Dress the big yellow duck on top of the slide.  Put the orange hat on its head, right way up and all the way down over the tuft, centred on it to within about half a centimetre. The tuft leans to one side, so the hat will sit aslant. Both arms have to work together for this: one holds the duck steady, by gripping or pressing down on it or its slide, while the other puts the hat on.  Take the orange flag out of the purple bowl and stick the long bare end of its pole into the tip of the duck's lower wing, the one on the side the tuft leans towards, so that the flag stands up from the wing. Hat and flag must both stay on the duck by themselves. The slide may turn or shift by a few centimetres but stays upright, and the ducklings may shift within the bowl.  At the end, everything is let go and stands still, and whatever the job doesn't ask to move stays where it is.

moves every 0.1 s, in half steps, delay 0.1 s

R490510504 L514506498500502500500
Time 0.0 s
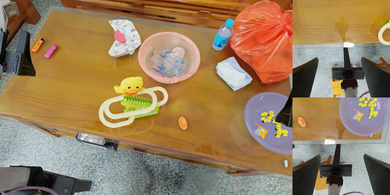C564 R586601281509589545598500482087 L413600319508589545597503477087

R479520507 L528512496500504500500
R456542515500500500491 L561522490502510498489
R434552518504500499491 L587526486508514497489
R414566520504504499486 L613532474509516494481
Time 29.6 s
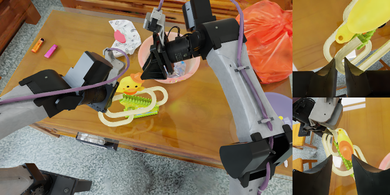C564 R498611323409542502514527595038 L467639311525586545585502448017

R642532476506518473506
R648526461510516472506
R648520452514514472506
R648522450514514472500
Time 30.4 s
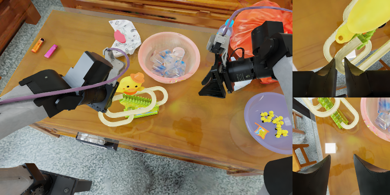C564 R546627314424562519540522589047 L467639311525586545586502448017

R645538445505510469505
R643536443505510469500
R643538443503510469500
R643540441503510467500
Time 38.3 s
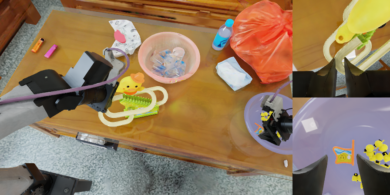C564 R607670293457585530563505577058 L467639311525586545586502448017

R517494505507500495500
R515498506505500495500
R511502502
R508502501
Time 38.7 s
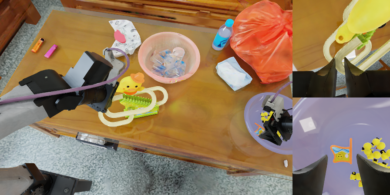C564 R609670294458585532564503577058 L467639311525586545586502448017

R506502499
R504502497
R504502497
R504502497
R506500497
R506500497
R504500497
R504500497
R504500497
R504500497
R504500497
R504500499
hold
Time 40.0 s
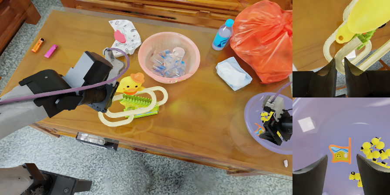C564 R609671294459585532564502577058 L467639311525586545586502448017

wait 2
R502504498
R501508494
R499510492
R499510494
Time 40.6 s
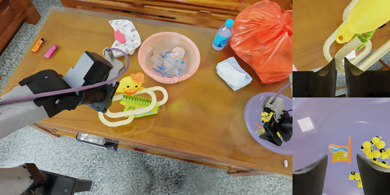C564 R609672293459585532564502577058 L467639311525586545586502448017

R500508498
R500510498
R500510498
R498512498
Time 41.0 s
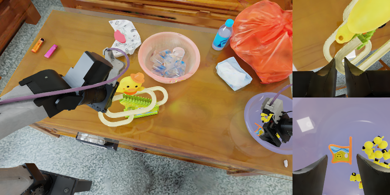C564 R610673293460585533564501577058 L467639311525586545586502448017

R498514498
R498516498
R498514498
R500500500500500500500
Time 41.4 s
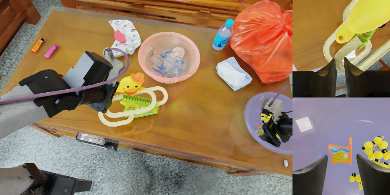C564 R610674294460585533564500577058 L467639311525586545586502448017

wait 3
R500500500500500500494
R500500500500500500494
R500500500500500500489
R500500500500500500489
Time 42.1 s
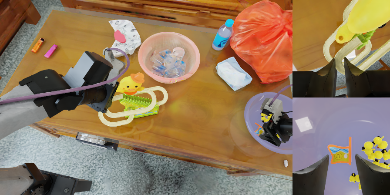C564 R610674294460585533564499577050 L467639311525586545586502448017

R500500500500500500489
R500500500500500500489
R500500500500500500489
R500500500500500500489
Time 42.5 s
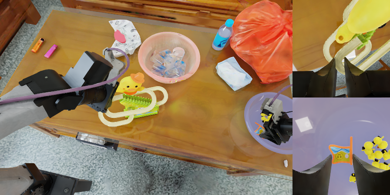C564 R610674294460585533564499577041 L467639311525586545586502448017

R500500500500500500494
R500500500500500500494
R500500500500500500494
R500500500500500500504
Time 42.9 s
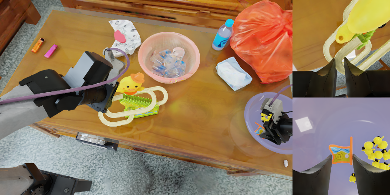C564 R610674294460585533564499577041 L467639311525586545586502448017

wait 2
R500486500
R500472500502498498500
R502434502505494493500
R507396503508490489500
R507348517517486481500
R504320528524482474500
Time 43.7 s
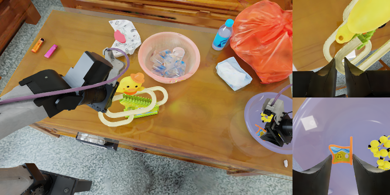C564 R608665291458586530561502579041 L467639311525586545586502448017

R463342538531468463500
R422378547535456454500
R376414548533446452500
R359442540529446453500
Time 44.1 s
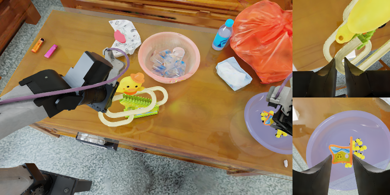C564 R598644298470587538541476588041 L467639311525586545586502448017

R356456535527448453500
R357458533527452453500
R361456532527454453500
R366456533529456451500
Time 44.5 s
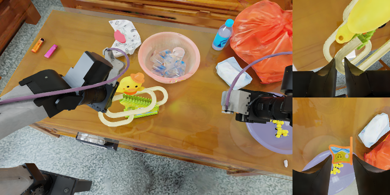C564 R572638306477587544502455589041 L467639311525586545586502448017

R369458533529458451500
R372458534530458449500
R380456535530460449500
R386456536531462451500
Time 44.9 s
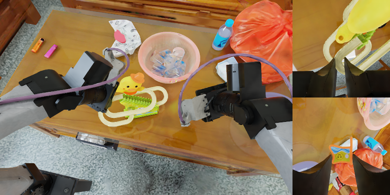C564 R547633313483583553465445576041 L467639311525586545586502448017

R399458538529464453500
R404454545530466457500
R412448544530470461500
R417448541529472465500
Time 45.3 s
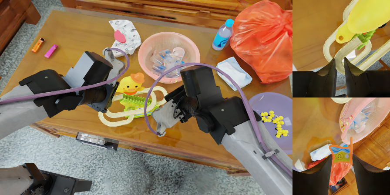C564 R529630318487580559438447558041 L467639311525586545586502448017

R429456536528474469500
R438460530526476472500
R445468523521482477500
R444472519516486483500
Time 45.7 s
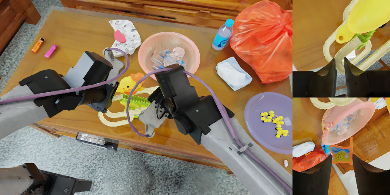C564 R518628322489575565424451543041 L467639311525586545586502448017

R445484513513492490500
R448496506511496494500
R458500501510500496500
R471500498506502499500
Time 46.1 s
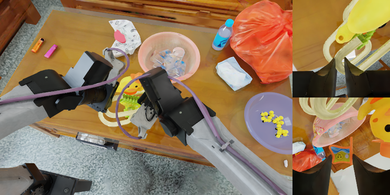C564 R510629322488573567419453537041 L467639311525586545586502448017

R486498500
R492496501
R492494503
R492494501
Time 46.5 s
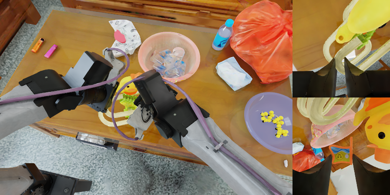C564 R509629322489573567419454537041 L467639311525586545586502448017

R492494501
R492494501
R492494501
R492494501
R492494501
R492494501
R492494501
R492494501
R492494501
R496492503
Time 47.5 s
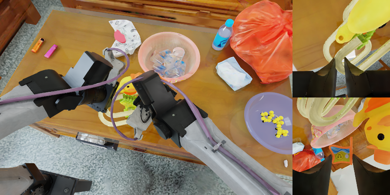C564 R508630322489573568420454537041 L467639311525586545586502448017

R497490505
R499490504
R497490505
R497490505
R497490505
R497490505
R496490503
R496490503
R496490503
R496490503
R496490503
R494492501504502499500
R489494498
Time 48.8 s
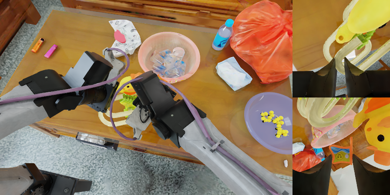C564 R508630322490573568420454538041 L467639311525586545586502448017

R487498494504506499500
R487502494502508500500
R491502495502506500500
R496498499502506502500
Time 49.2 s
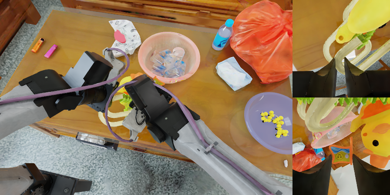C564 R506631321492572569420454539041 L467639311525586545586502448017

R498496500
R498498500
R496500499
R496502499
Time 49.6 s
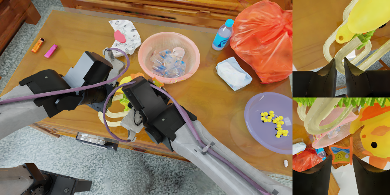C564 R505631320493572569421453540041 L467639311525586545586502448017

R496502499
hold
hold
hold
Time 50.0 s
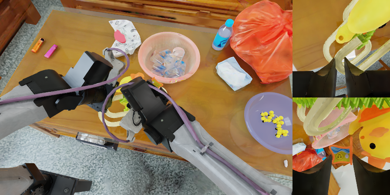C564 R505631320493571570421453540041 L467639311525586545586502448017

hold
R498502500
R498504500
R498504500
R498506498
R498506498
R497508496
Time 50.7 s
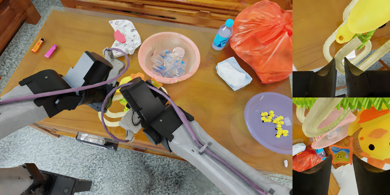C564 R504631320492571570421453539041 L467639311525586545586502448017

R497510496
R497512496
R502512498
R502510498
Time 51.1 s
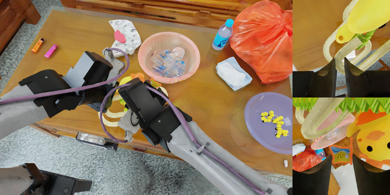C564 R503632320492571570421452539041 L467639311525586545586502448017

R504510497
R504510497
R504510497
R504510497
R504510497
R503510495
R504510497
R503510495
R504510497
R504510497
R503508495
R503508495
R503510495
R504510497
R503510495
R503510495
R503508495
R503510495
R504510497
R503508495
R503508495
R503508495
R503508495
R504506497
R504504497
R504502497
R504500499
R504498499
R504496501
R504494501
R504492501
R504492501
R504492501
R504492501
R504492501
R500492502
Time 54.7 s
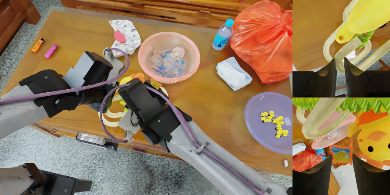C564 R504632320494571570421454540041 L467639311526586545586502448017

R497490505
R494492503
R495492505
R497492505
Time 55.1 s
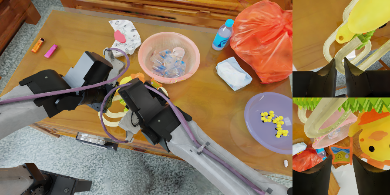C564 R504632320494572569421454540041 L467639311526586545586502448017

R497492505
R497492505
R497492505
R497492505
R496492503
R498494502
R500496502
R500496502
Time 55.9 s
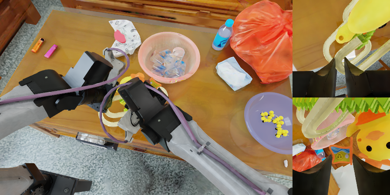C564 R503631320492572569421453539041 L467639311526586545586502448017

R500496502
R500496502
R502496502
R502496502
R502498502
R502496502
R502498502
R502496502
R505496503
R507496505
R511498504500502498500
R511500502
R506500501
R506502499
R506500499
R506502499
R506500499
R506500499
R506502499
R506500499
R506502499
R504500499
R506502499
R504500499
R506502499
R506502499
R504500499
R504502499
R504502499
R504502499
R504500499
R506500499
R504500499
R504500499
R504500499
R504500499
R504500499
R504502497
R501504496498500498500
R501506496
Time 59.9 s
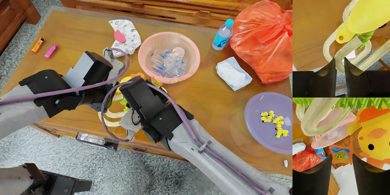C564 R505631321493572569421454540041 L467639311526586545586502448017

R500504498
R498504498
R498506498498500500500
R496508499
R496508499496498501500
R496508499
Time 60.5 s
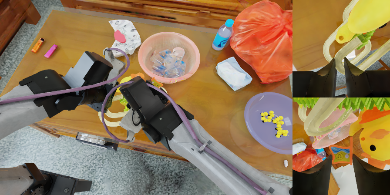C564 R505632320494573568420455540041 L467639311526586545586502448017

R496508499
R496506501
R496506501
R496506501
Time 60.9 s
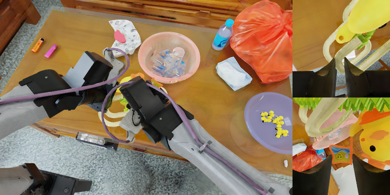C564 R505632320493573568420455540041 L467639311526586545586502448017

R498506500
R498506500
R498506500
R498506500
R498506500
R498506500
R498504500
R500504500
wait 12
R498504498
R497508496
R495510497498498500500
R493512497
R493514495496498501500
R493514495496498501500
